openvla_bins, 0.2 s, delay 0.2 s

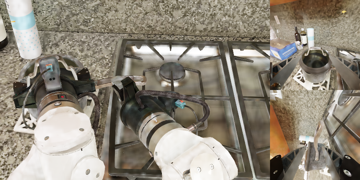R -43 0 782, -47 -47 75, 27 73 63, 48. L -172 -28 741, -27 -41 87, 96 -20 20, 86. Camera 662, 0 -72 -69

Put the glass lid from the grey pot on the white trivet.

120 121 142 128 128 128 141 124 122 142 128 128 128 253
